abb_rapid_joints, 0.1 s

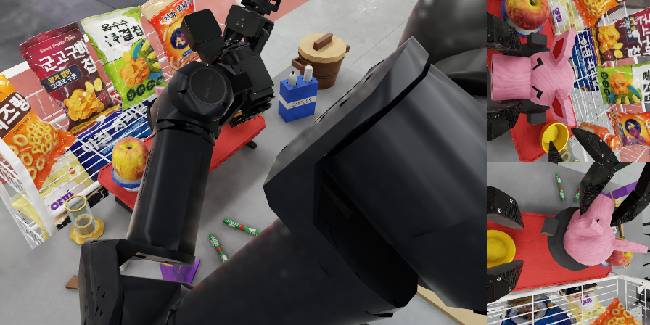R joints -61 -52 64 -96 -22 34 64, 494 -145 181, 3 57 -82, 100 -4 0, 47. L joints -36 24 -48 -118 102 51 83, 451 -16 196, 62 -20 -76, -32 -95 -1, 57. Camera -13 426 726, 44 -55 -71, -78 -62 0
T_ROB_R: MoveAbsJ [-61.4,-52.1,64.4,-96.0,-22.2,34.0,63.9], vmax, fine, tool0;
T_ROB_R: g_MoveTo 46.8;
T_ROB_L: MoveAbsJ [-36.3,24.4,-48.0,-118.0,102.3,50.6,83.2], vmax, fine, tool0;
T_ROB_L: g_MoveTo 57.1;

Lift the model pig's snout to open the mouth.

T_ROB_R: g_MoveTo 46.2;
T_ROB_L: MoveAbsJ [-32.0,16.4,-51.2,-111.9,91.5,40.6,88.2], vmax, fine, tool0;
T_ROB_L: g_MoveTo 16.4;
